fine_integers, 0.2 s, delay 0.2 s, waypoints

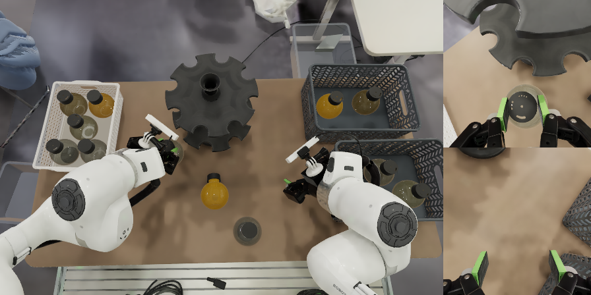R 473 -221 109, 46 18 -87, 60 -78 15, 85. L 545 145 124, 54 -31 -79, -55 -84 -4, 41. Camera 292 -5 862, 32 0 -95, -1 -100 0
47299,-22053,10884,-28388,-10281,-8054,8463,54482,14480,12390,27131,-8305,9595,4101

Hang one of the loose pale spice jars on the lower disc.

47299,-22053,10885,-28388,-10281,-8055,8461,56082,14458,12390,27400,-7793,9756,3216
